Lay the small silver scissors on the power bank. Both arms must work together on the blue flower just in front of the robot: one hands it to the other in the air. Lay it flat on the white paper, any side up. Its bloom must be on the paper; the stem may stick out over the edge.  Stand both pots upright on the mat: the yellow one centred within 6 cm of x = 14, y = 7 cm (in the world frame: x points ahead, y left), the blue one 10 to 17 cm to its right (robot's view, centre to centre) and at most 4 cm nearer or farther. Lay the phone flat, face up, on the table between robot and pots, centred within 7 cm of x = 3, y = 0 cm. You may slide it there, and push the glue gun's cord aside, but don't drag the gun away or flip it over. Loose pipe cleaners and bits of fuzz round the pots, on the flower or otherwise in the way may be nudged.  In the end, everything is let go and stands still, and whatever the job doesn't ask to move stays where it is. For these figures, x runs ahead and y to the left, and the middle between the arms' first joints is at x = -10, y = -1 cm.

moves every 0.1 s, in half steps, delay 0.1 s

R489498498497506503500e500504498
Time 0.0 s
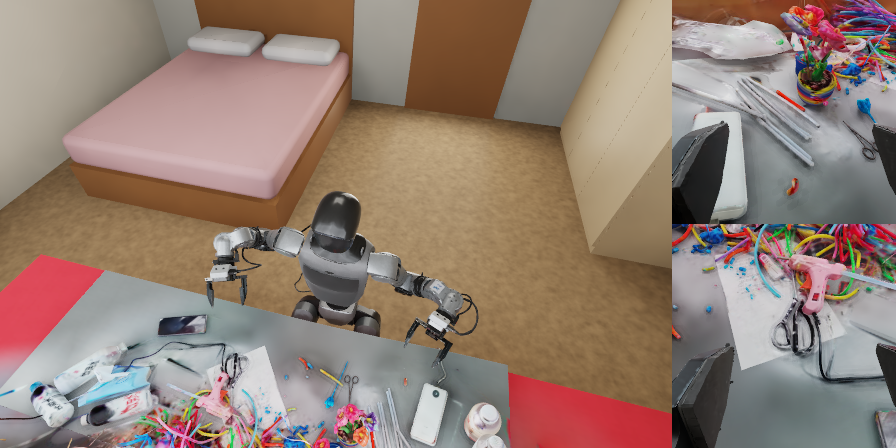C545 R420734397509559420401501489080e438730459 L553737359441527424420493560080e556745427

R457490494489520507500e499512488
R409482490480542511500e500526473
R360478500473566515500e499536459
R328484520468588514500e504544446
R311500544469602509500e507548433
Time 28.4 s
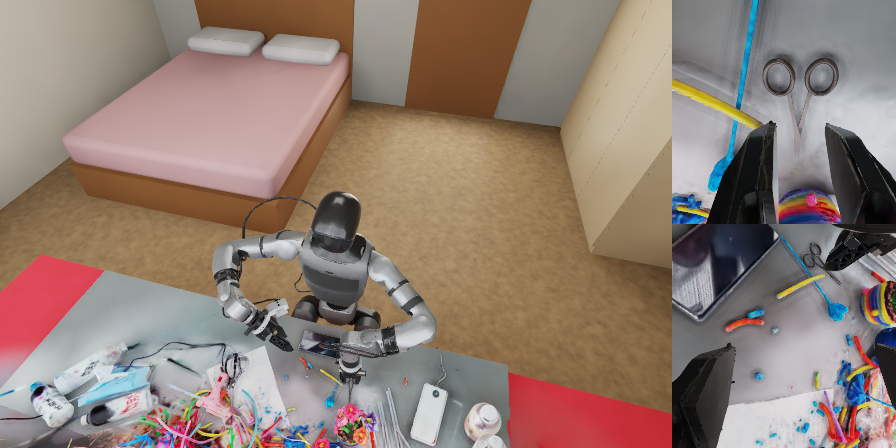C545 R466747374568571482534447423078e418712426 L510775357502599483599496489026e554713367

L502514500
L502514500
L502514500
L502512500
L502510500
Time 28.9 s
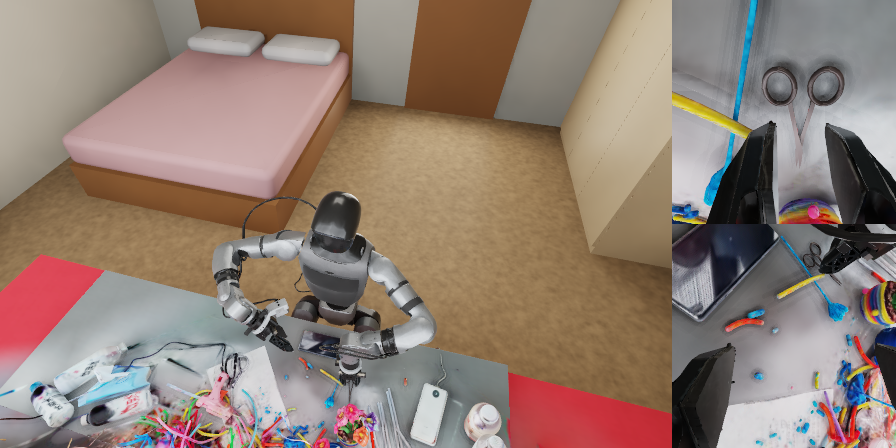C545 R466747374568571482534447423078e418712426 L510778357502599483599496489026e553714367

L502512501
L502512501
L502512501
L502512500
L502512500
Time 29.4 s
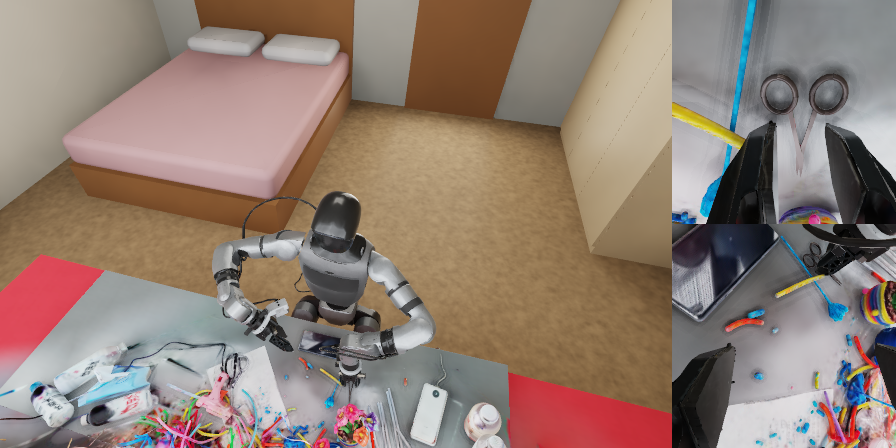C545 R466747374568571482534447423078e418712426 L510779357502599483599496489026e553715367

L500500500
L500500500500500500500
hold
hold
L502502501500500500474
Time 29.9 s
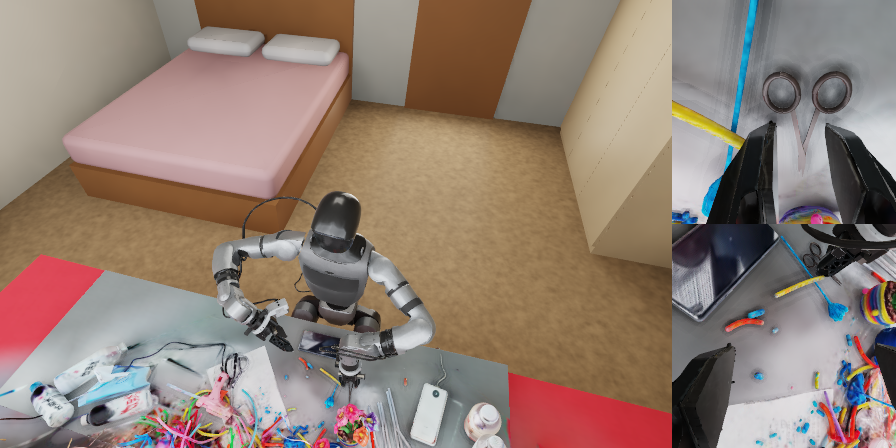C545 R466747374568571482534447423078e418712426 L510779357502598483599496489026e553715367

L502502501500500500474
L502500500500500500488
L502502501502498500492
L502502500502498500492
L502500500500500500492
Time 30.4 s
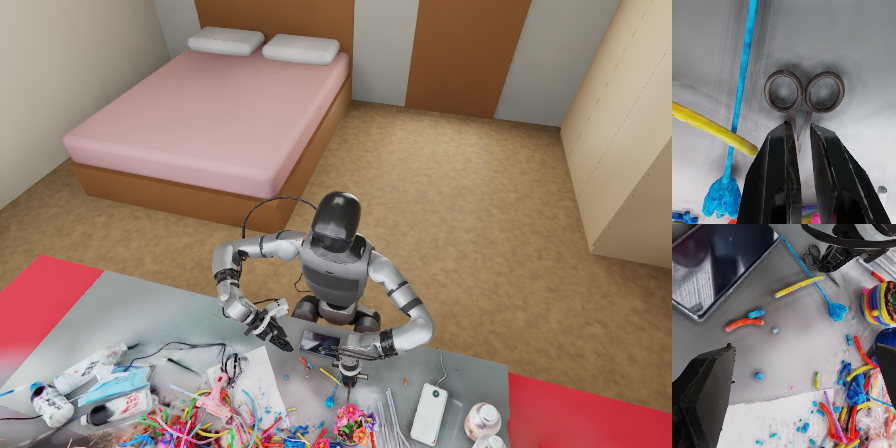C545 R466747374568571482534447423078e418712426 L510780357502598483599496489009e553714367

L504474499
L508448498
L536428494
L563422489
L581422487
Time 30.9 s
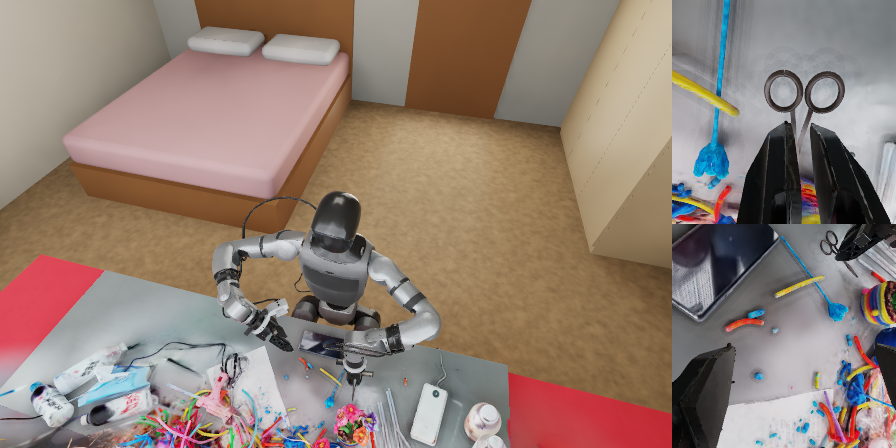C545 R466747374568571482534447423078e418712426 L518769354504598481599494491009e558708370

L576424492505506503492
L545452498505506503492
L513480503505504503492
L495496503
L496496499
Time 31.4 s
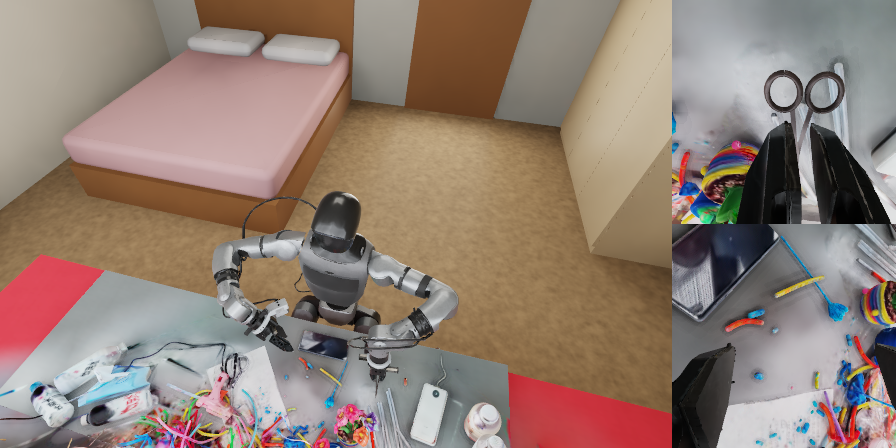C545 R466747374568571482534447423078e418712426 L528760353503599483599495489009e567700378

L495496497
L495496497
L497498497
hold
hold
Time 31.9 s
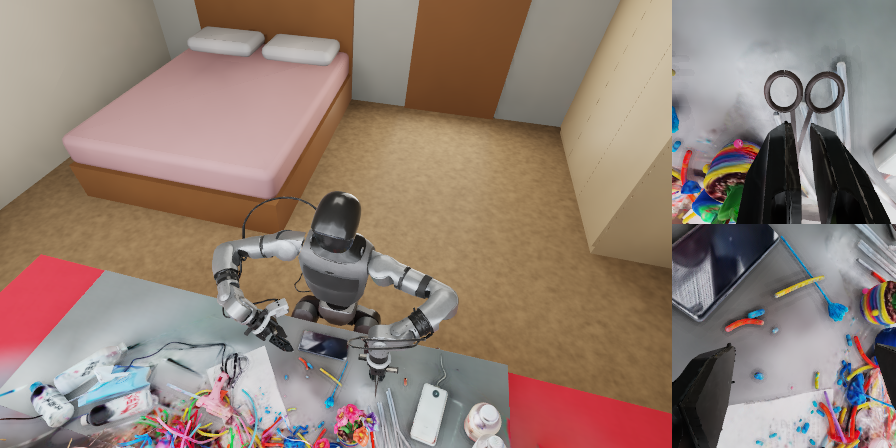C545 R466747374568571482534447423078e418712426 L528760353502599483599496489009e567699378

hold
hold
L503500493498500500492e500498502
L516500472492500502492e503496503
L537504446486500501492e506492509
L569506426485500497492e507488513
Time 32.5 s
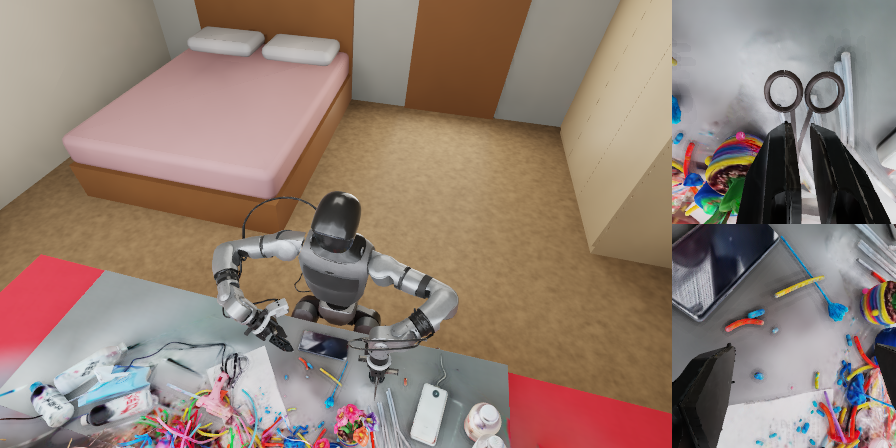C545 R466747374568571482534447423078e418712426 L529759349500598479599498489009e567699378

L597506424486498493492e508486515
L625508438493496487492e510488516
L641508463503492485492e510490516
L640506486509488486492e508492515
L622504502511486487492e507492513
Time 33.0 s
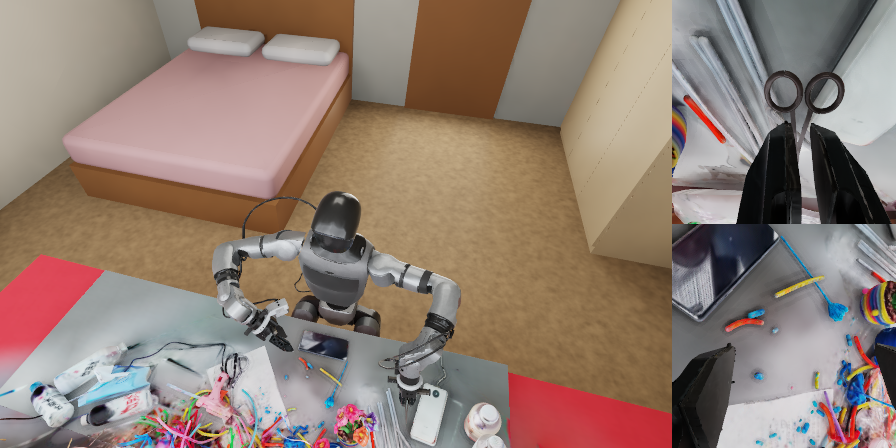C545 R466747374568571482534447423078e418712426 L552759336505597474599493493009e569696381

L587504511510488489492e504496509
L548506511506494492492e503498503
L525506509505496495492
L514504505
L511502504
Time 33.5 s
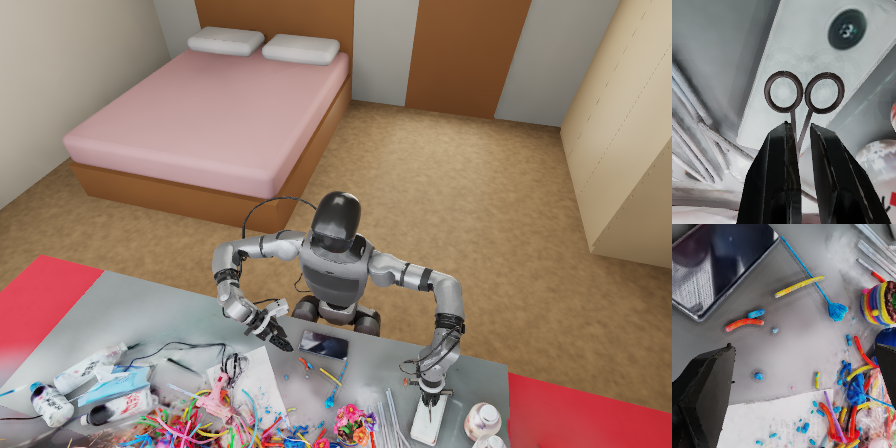C545 R466747374568571482534447423078e418712426 L562760337510597479599489497009e570695382

L509502502
L509502502
L506502501
L504502501
hold
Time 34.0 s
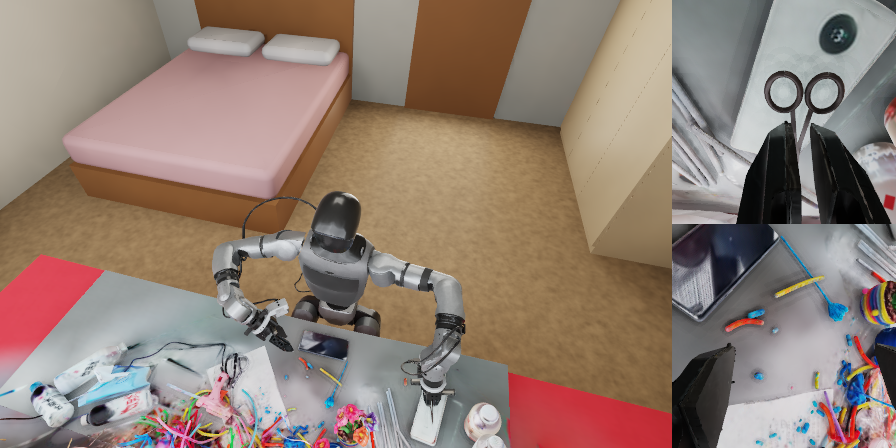C545 R466747374568571482534447423078e418712426 L563760337511597479599488498009e570695382

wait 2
L500504500
L500508498
L501510498
L501510498500502500492
L503510497
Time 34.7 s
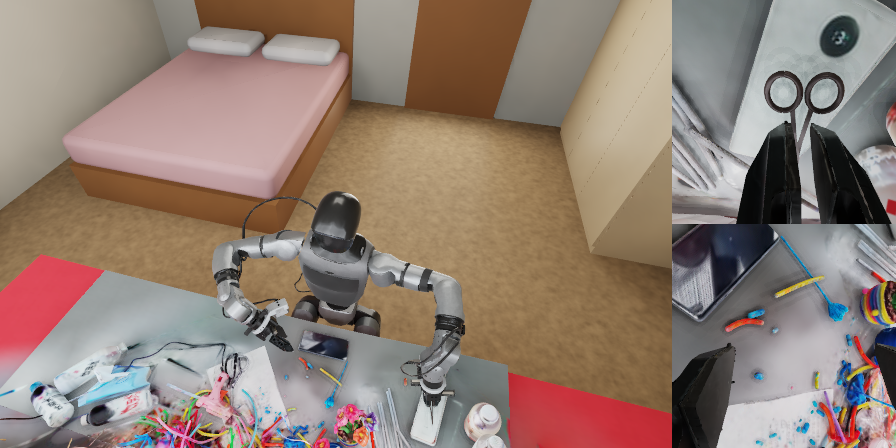C545 R466747374568571482534447423078e418712426 L563761337511597480599488497010e569696382

L503510497
L503510495
L503510497
L501512498
L502512500
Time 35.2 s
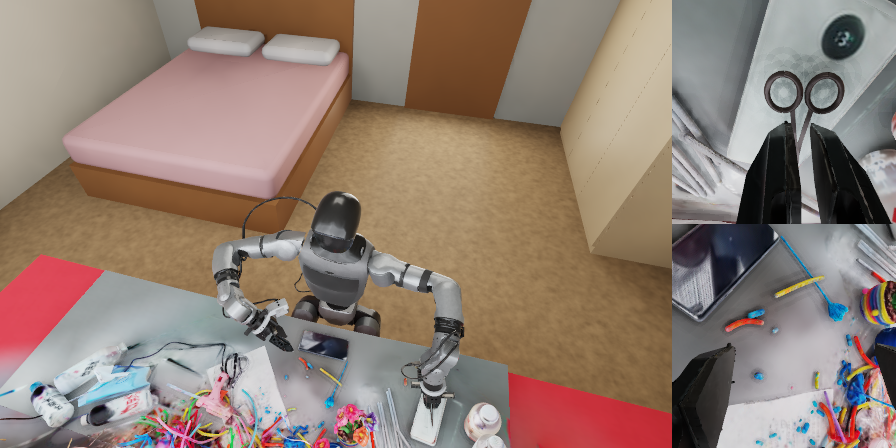C545 R466747374568571482534447423078e418712426 L563763337511597480599488497010e569696381

L502510500
L502510500
L500512500
L500510500
L500508500
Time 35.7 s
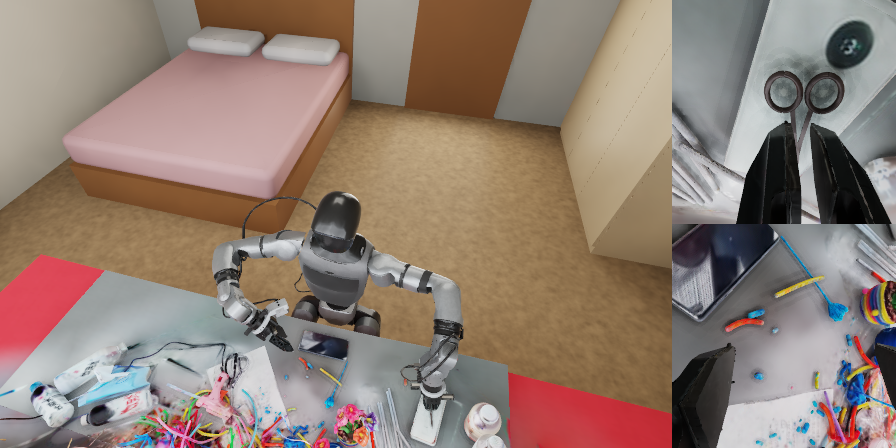C545 R466747374568571482534447423078e418712426 L563766337511597480599488497010e569697381

L500510500
L500508500
L500510500
L500500500
hold
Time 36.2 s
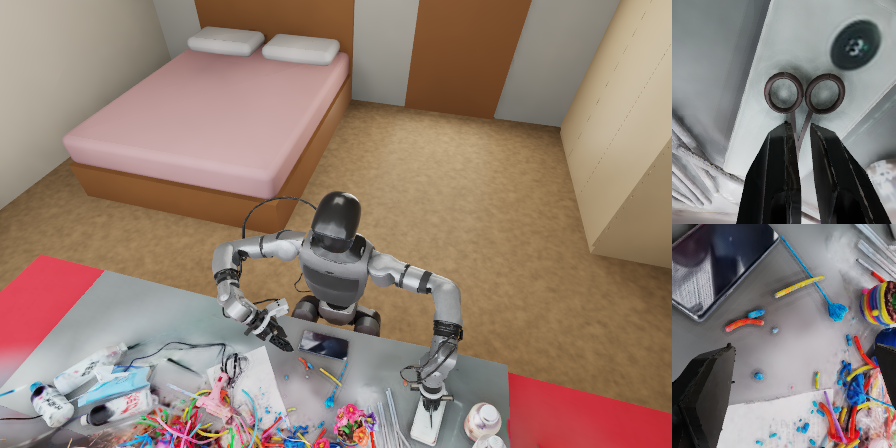C545 R466747374568571482534447423078e418712426 L563766336511597479599489497010e569697380

hold
hold
hold
L500500500500500500522
L500500500500500500522
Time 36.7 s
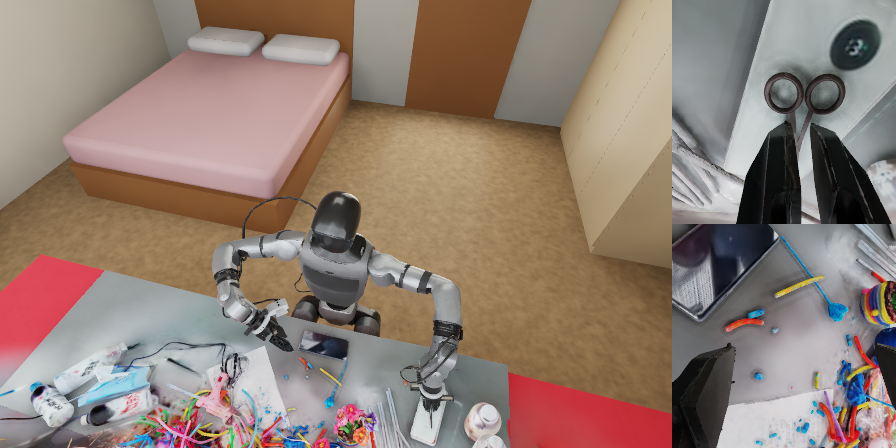C545 R466747374568571482534447423078e418712426 L563766336511597480599488497014e569697380

L500476498500500500516
L500452500
L491456504500502500500
L480472513500504502500
L471484515500508502500
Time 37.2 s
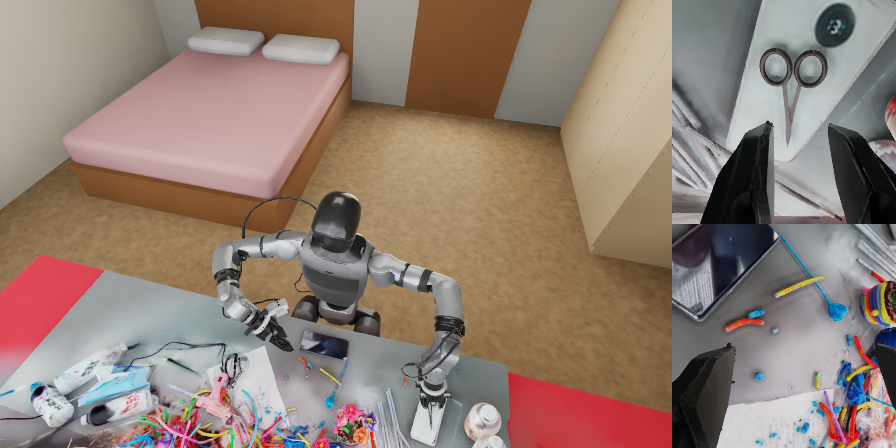C545 R466747374568571482534447423078e418712426 L562760337511597480599487495030e569696382

L466484514500508502500
L466484512500508500500
L468486514499508502500
L470486513499508502500
L475488508499506502500
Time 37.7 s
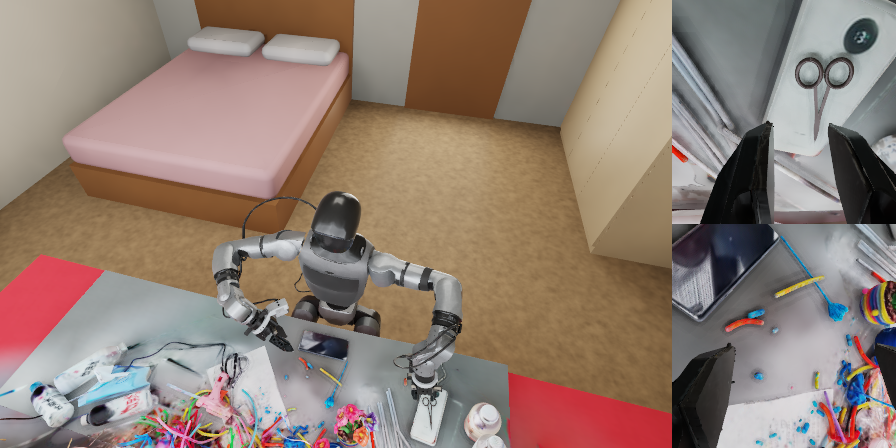C545 R466747374568571482534447423078e418712426 L557757340510597479599487489030e570695383

L475488506499506502500
L477488505
L475488508499506502500
L479488507
L481490507499504502500
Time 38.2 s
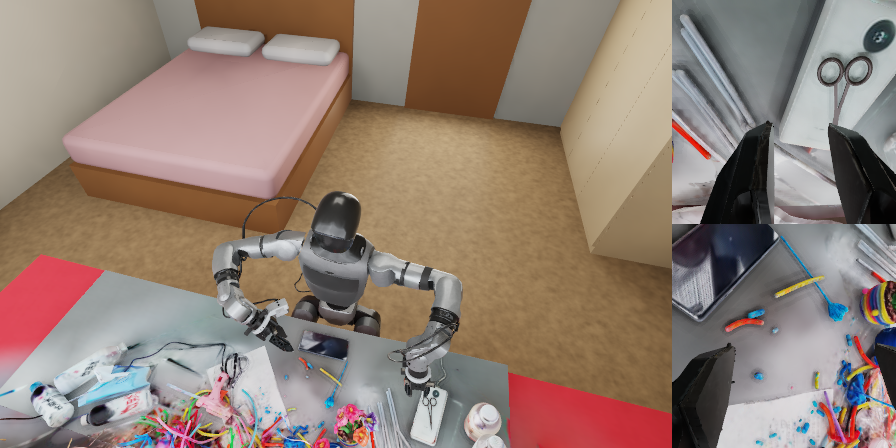C545 R466747374568571482534447423078e418712426 L553755342509597479598487485030e570694383

L481490505499504502500
L482490504
L484490504499504502500
L484492504
L486492503
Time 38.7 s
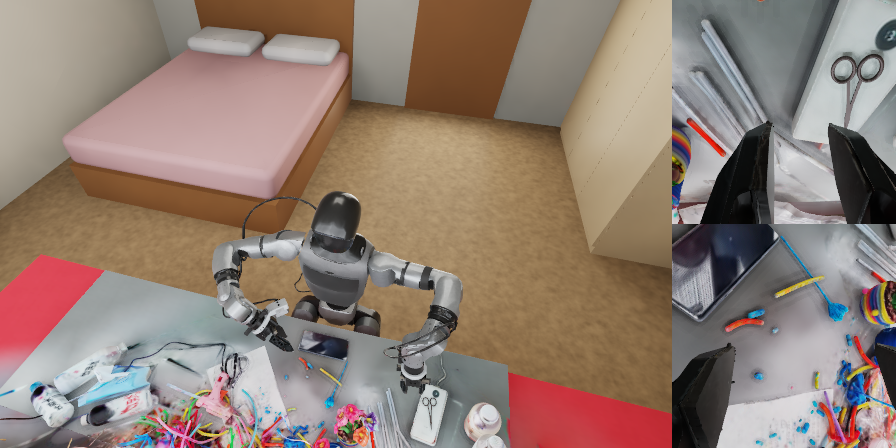C545 R466747374568571482534447423078e418712426 L550754343509597478598487483030e570694384

L486492503499502502500
L486492503
L486492503499504502500
L484492504
L484492504
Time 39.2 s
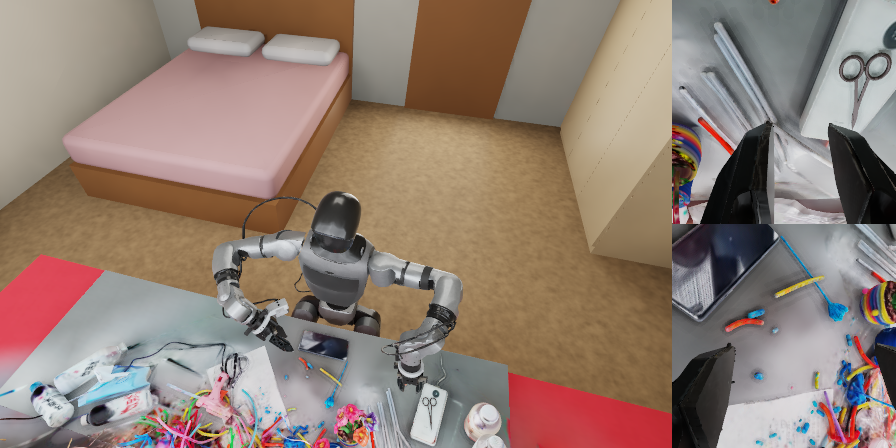C545 R466747374568571482534447423078e418712426 L548753344508597478597488481030e570694384

L484492504500502500500
L484492504499504502500
L486494503
L490496502
L494496499
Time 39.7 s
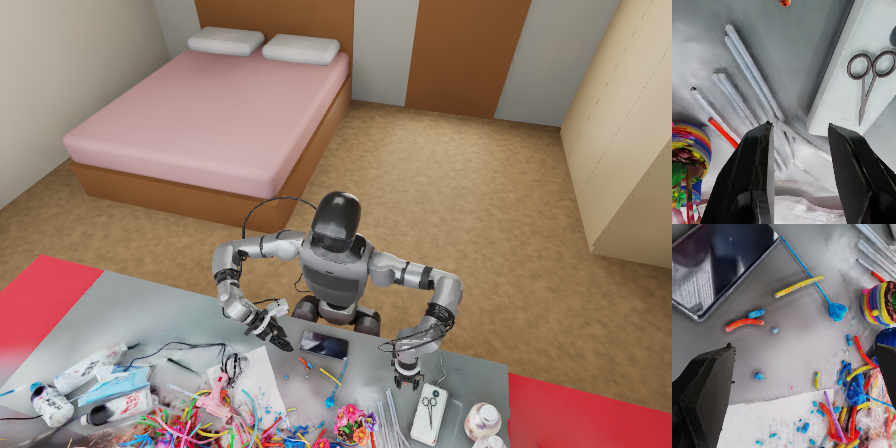C545 R466747374568571482534447423078e418712426 L546753345508597478597487479030e570694384

L494496499
L494496499
L494496499
L496496499
hold
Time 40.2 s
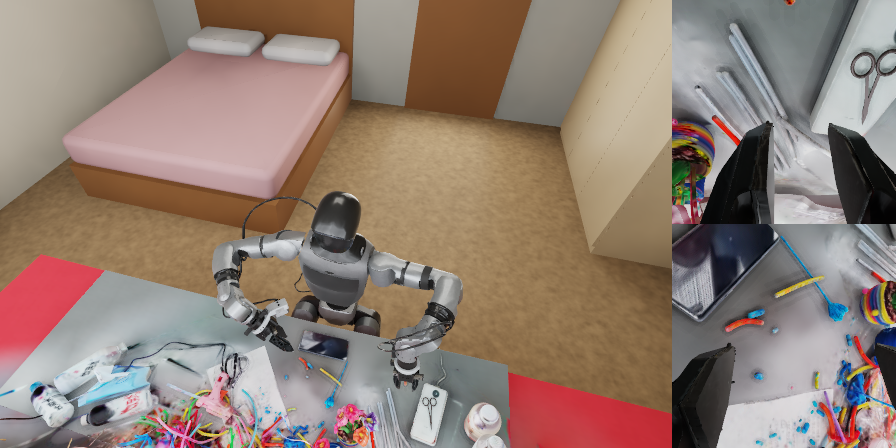C545 R466747374568571482534447423078e418712426 L546752345507597478597488479030e570694384

hold
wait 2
L494504499e496500493
L475512498501504498500e490502482
L447528500504510499500e477508464
L420544510508514500500e465514449
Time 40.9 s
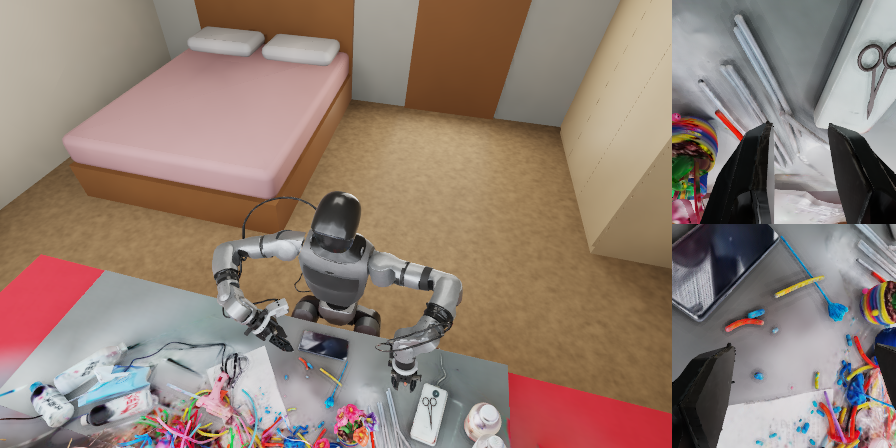C545 R466747374568571482534447423078e418712426 L541754344507597478596488477030e568695380

L401552523511514502500e458522442
L388558539513512503500e449532440
L389562559515510505500e444540443
L396558572518508506500e443544452
L408550581520506506500e444546462
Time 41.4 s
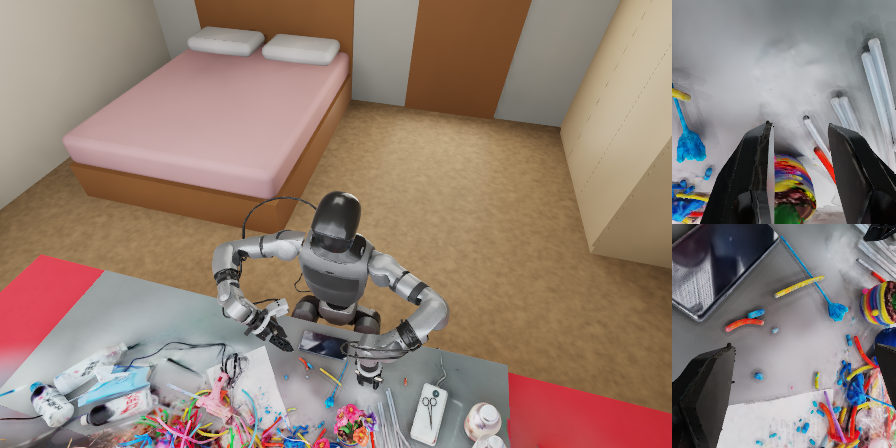C545 R466747374568571482534447423078e418712426 L518767354503599489593493464030e557701369

L425542581519502504500e448544471
L445528570515500503500e459536481
L466516549511500502500e473524490
L485506524e488512494
L494500510
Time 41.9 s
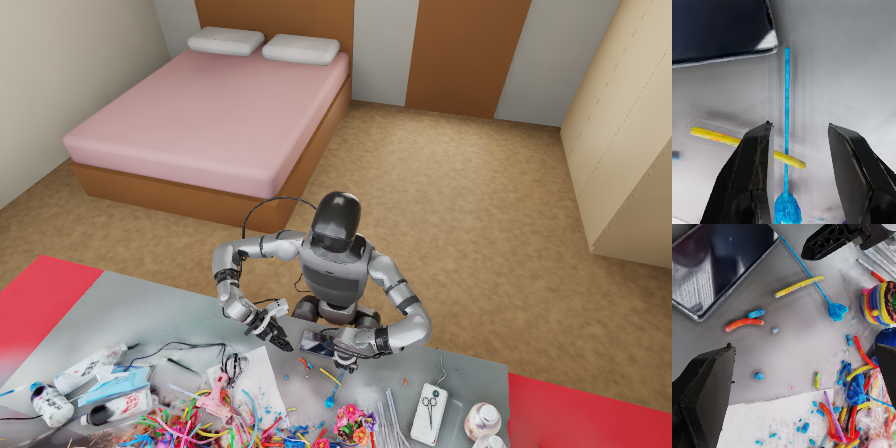C545 R466747374568571482534447423078e418712426 L506774368501600500593499463030e549708364

L497500505
L499500506
L499502506
L499500506
hold
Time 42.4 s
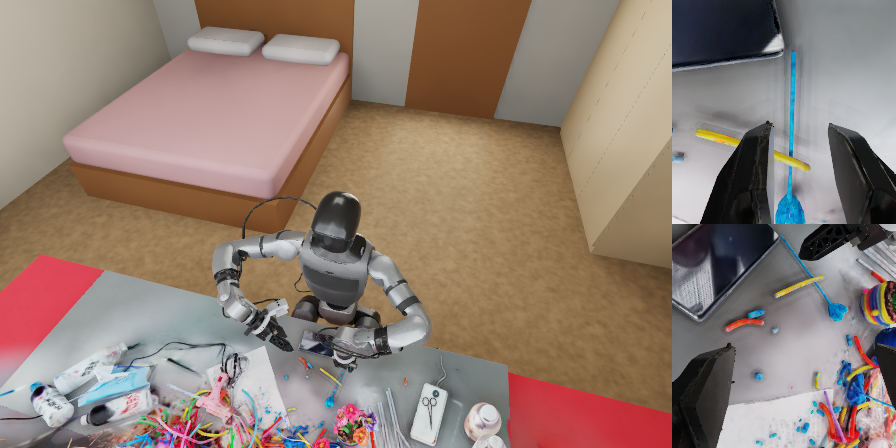C545 R466747374568571482534447423078e418712426 L506774368501600500593500463030e549709364

hold
hold
hold
L498504500
L498508500
L498512499
